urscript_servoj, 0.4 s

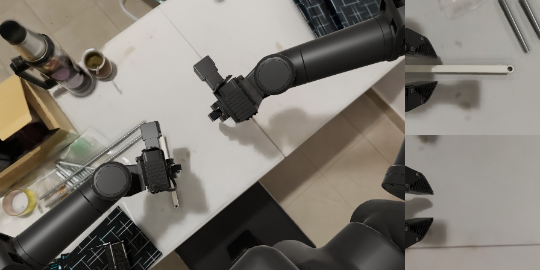R joints -96 -67 120 -125 -141 20 -59, 352 -236 114, 17 -1 -98, -1 -100 1, 36. L joints -77 26 -104 -105 149 30 72, 306 12 72, 1 0 -100, -42 -91 0, 36. Camera 224 -62 872, 13 -10 -99, -62 -78 0
servoj([-1.6702, -1.1723, 2.0982, -2.1776, -2.4660, 0.3526, -1.0292]) # right
rq_move(170) # right
servoj([-1.3393, 0.4510, -1.8178, -1.8308, 2.5927, 0.5260, 1.2622]) # left
rq_move(170) # left

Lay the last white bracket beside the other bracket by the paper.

rq_move(169) # right
servoj([-1.2902, 0.3934, -1.8536, -1.7010, 2.5206, 0.5542, 1.1845]) # left
rq_move(193) # left
